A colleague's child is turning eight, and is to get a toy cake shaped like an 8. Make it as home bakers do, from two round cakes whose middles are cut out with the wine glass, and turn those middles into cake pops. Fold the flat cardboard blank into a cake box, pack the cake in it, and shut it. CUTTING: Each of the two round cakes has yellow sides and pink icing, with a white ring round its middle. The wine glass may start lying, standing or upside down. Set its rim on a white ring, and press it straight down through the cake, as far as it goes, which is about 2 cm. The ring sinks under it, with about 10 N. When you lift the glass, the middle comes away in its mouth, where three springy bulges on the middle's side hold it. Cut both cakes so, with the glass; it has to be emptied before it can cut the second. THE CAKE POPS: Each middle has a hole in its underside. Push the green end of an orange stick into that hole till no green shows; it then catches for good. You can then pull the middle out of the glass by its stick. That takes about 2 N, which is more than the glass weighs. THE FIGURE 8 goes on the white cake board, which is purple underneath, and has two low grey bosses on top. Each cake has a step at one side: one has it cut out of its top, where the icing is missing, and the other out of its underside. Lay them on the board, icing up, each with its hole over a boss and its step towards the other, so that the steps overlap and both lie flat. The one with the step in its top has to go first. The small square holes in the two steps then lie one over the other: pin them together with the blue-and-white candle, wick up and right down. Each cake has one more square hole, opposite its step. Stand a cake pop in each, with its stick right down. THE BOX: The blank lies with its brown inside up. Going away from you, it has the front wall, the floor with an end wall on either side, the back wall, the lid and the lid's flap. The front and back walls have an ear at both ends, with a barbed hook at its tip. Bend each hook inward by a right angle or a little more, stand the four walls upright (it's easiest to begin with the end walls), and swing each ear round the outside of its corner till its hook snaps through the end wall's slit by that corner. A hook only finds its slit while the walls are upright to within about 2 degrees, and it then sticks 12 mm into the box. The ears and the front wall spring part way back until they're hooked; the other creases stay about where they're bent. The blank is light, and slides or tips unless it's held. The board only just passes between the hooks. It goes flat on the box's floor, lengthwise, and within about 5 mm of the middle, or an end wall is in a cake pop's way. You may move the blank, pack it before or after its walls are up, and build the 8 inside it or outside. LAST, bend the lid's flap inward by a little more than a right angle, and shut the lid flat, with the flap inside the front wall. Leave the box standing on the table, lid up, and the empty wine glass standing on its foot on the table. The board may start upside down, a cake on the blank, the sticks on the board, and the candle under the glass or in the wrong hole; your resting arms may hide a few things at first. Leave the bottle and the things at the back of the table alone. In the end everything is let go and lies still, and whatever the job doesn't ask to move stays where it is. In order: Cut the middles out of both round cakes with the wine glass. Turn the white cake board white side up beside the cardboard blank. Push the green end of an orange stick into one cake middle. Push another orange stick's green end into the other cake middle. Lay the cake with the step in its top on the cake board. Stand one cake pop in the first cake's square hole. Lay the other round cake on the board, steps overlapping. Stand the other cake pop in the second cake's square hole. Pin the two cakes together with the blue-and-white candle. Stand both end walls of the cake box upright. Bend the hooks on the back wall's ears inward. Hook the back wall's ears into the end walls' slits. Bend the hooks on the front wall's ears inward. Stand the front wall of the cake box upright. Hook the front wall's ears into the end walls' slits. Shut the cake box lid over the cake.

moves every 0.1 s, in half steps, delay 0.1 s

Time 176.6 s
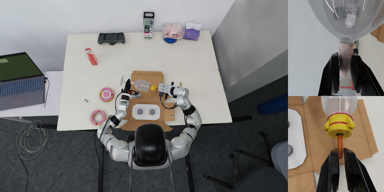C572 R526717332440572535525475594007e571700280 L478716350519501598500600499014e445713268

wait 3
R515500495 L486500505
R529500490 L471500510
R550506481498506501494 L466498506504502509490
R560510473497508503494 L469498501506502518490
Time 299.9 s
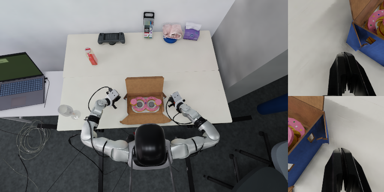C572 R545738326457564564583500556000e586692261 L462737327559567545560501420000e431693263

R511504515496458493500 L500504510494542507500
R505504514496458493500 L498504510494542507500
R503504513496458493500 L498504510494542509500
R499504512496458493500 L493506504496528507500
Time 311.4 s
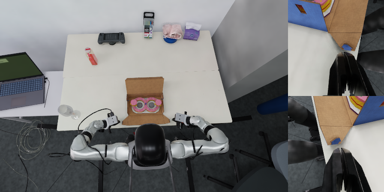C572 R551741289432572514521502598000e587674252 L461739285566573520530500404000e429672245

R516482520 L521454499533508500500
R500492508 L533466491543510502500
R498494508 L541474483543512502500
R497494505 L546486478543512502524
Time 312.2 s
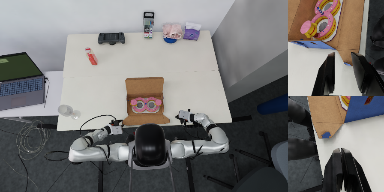C572 R553738292431571515522500598000e587673252 L470731283565561545519544412023e431665244

L537522476544512506500
L534524479544512506500
L531524481545512509500
L522516487530508505500
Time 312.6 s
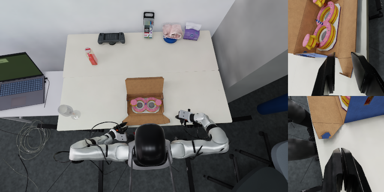C572 R553738292431571515522501598000e587673252 L476736280566549557511569428023e428673244

L519516488528508504500
L517516490526506504500
L517520488526506504500
L508512492518504504500
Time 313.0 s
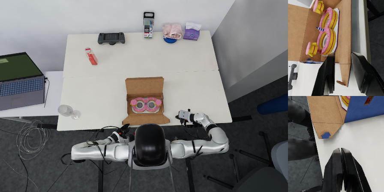C572 R553738292431571515522501598000e587673252 L479739279567542561507579439023e427680243

L508510492514504503500
L511510490514504501500
L515512489516504500500
L513514489518504502500
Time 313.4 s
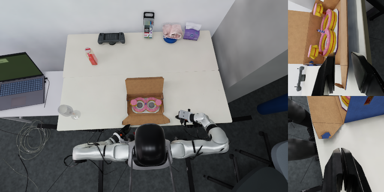C572 R553738292431571515522501598000e587673252 L479741278567537564503585447023e426685242

L512512491516504502500
L508508492510504500500
L508502492
L506500491
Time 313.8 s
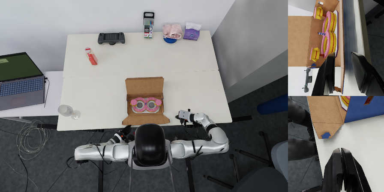C572 R553738292431571515522501598000e587673252 L480743278568533566500589455023e427690241

L508498492
L508498492
L508498492
L508498494
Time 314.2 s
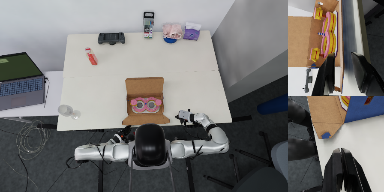C572 R553738292431571515522501598000e587673252 L480743278568532566500590455023e427690241

L507498497
L502498499
hold
hold
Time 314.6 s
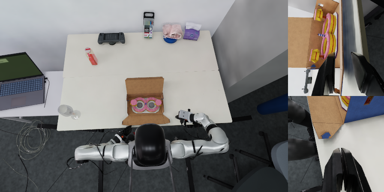C572 R553738292431571515522501598000e587673252 L481743277569532565501589455023e427691241

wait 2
L515506514
L530514530
L536518537
L530518538501498502500
L517516531
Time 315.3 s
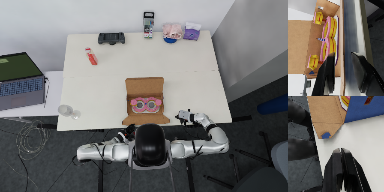C572 R553738292431571515522501598000e587673252 L487744281570531564502589455023e428695242

L513512526
L504508517501498502489
L501504513501498502489
L496502509501498502493
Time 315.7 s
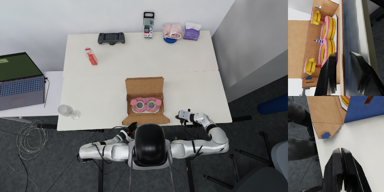C572 R553738292431571515522501598000e587673252 L489746284569532565501589455014e429699243

L498500508
L499500506
L498498508
L499500506502500500488
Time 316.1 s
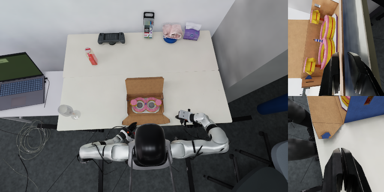C572 R553738292431571515522501598000e587673252 L489746284569532565501590456013e429699243

L499500504500500500488
hold
hold
hold
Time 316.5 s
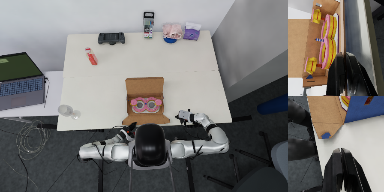C572 R553738292431571515522501598000e587673252 L489746285569531566501590456003e429699243

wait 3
L500496502492500500498
L499492504484500500498
L500488508469500499498
L500484510461498499498
L499484512455498498498
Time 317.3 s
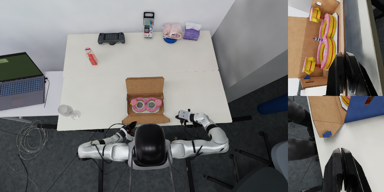C572 R553738292431571515522501598000e587673252 L489744286569538561501585447003e428696245

L501484513453498497498
L499488514453498497498
L498488516455498500498
L498490516455498500498
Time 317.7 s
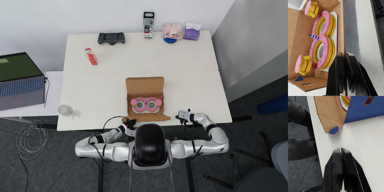C572 R553738292431571515522501598000e587673252 L489741288570552550502568427003e427689248

L498490518453498499498
L496492518453498499498
L495494519453498499498
L495498521453498499498
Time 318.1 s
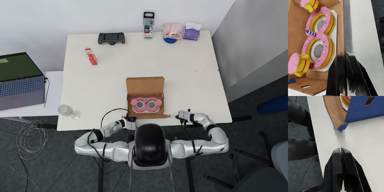C572 R553738292431571515522501598000e587673252 L489739292570563533502544410003e427687251

L495500521453496499498
L493502521455496500498
L492504519459496501498
L492506515465496500498
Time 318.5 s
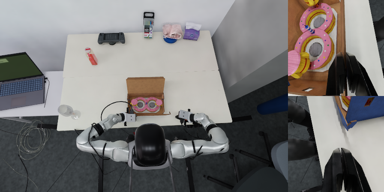C572 R553738292431571515522501598000e587673252 L489738295571568518502524403003e428688256

L493508513467496500498
L492508515467496500498
L493508511473496502498
L492510508477494503498
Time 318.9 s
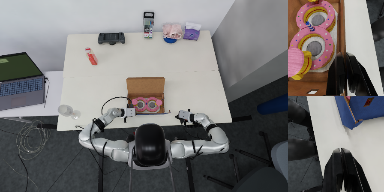C572 R553738292431571515522501598000e587673252 L489737298572570506501507400003e430690260

L492510506479494503498
L493510504483494502498
L493510503489496504498
L494510501493496503498
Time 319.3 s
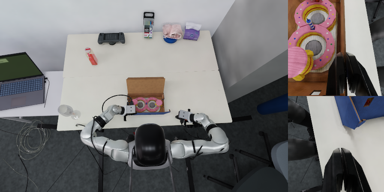C572 R553738292431571515522501598000e587673252 L489737299572570500501499400003e431691263

L494510499493496503498
L494510499495496503498
L494510499495496503498
L494510499495496503498
L492510500495496503498
L494510501495496503498
L492510500495496503498
L494510499495496503498
L494510499495496503498
L494510499495496503498
R473498510500502500500 L494510501495496503498
R444496520500504500500 L492510500495496503498
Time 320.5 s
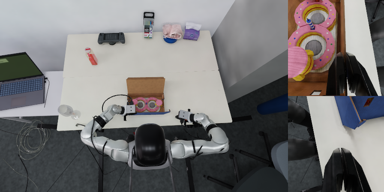C572 R552738292431571515522501597000e587674252 L489737299572570500501499400003e431691263

R429496522500506500500 L492510500495496503498
R455500524 L494510499495496503498
R481502528 L494510499495496503498
R494502534 L494510499495496503498
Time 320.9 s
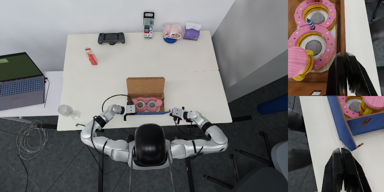C572 R543738296431570517524500597000e588677254 L489737299572570500501499400003e431691263

R500502535 L494510501495496503498
R497502532 L494510501495496503498
R495500532 L492510500495496503498
R489500528 L494510499495496503498
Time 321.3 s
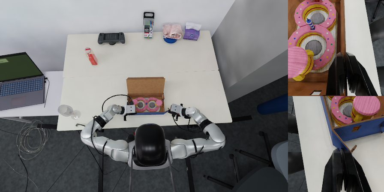C572 R541738302431570516525502597000e588683257 L489737299572570500501499400003e431691263

R486498525 L494510499495496503498
R483498521 L494510499495496503498
R481496518 L492510500495496503498
R482496514 L492510500495496503498
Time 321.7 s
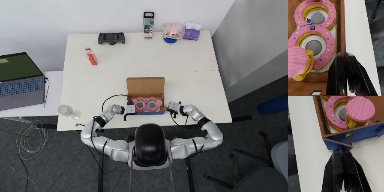C572 R539739305431571516525502597000e587686259 L489737299572570500501499400003e431691263

R481496512 L494510501495496503498
R478496507 L498510500495496503498
R476496505 L502510499495496503498
R477494503 L504510499495496503498
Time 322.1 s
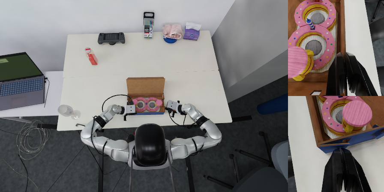C572 R537739307433572517527502596000e587687261 L489737299572570500501498400003e431691263

R475492500503496505500 L508510500495496503498
R475490500503494507500 L508510500496496501498
R478490499503494507500 L506508499496496501498
R482490498503494505500 L506508499
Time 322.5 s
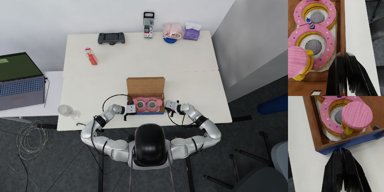C572 R536739307434573518528501596000e587688262 L489737299571571500502498400003e431691263

R482490498503494505500 L504508499
R482490498503494505500 L506508499
R482490498503494507500 L506508499
R482490498503494507500 L506508499
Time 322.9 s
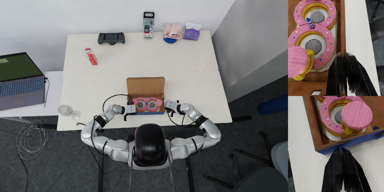C572 R536739307435573518528501596000e586688262 L489737299570571500502498400003e431691263

R484492498503494507500 L504508499
R496492499503494505500 L496508499
R506492499503494505500 L490508498
R506492499503496505500 L492508498
R513490499 L492510498
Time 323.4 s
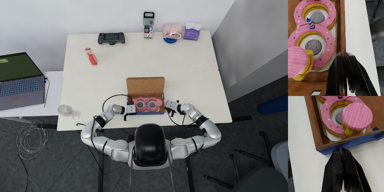C572 R536739307433572517526501597000e587687261 L489737299571570500502498400003e431691263

R520490503 L494510501496496501498
R524488504 L494510499496496501498
R525492506 L494508501495496503498
R526494504 L494508501495496503498
